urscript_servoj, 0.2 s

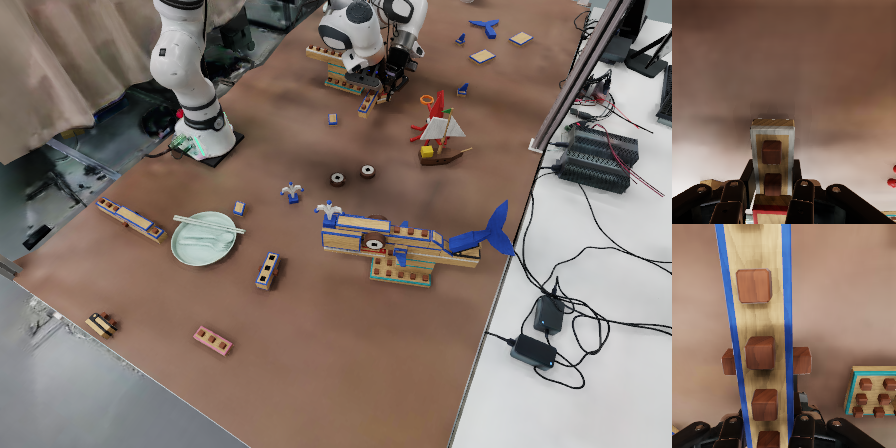R joints 28 18 18 -131 45 165 90, 418 -84 109, 5 45 -89, -100 -1 -6, 32. L joints -53 39 2 -108 -101 150 -50, 418 -41 37, 1 -72 -69, 100 2 -1, 32. Camera 838 -1160 901, -28 50 -82, 88 48 -1
servoj([0.4836, 0.3146, 0.3106, -2.2845, 0.7918, 2.8737, 1.5779]) # right
rq_move(161) # right
servoj([-0.9168, 0.6755, 0.0419, -1.8923, -1.7670, 2.6264, -0.8662]) # left
rq_move(164) # left

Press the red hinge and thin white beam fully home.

servoj([0.3145, 0.2768, 0.4604, -2.2987, 1.1164, 2.8389, 1.2459]) # right
rq_move(253) # right
servoj([-0.8868, 0.6537, 0.0296, -1.9139, -1.8549, 2.5692, -0.7715]) # left
rq_move(255) # left
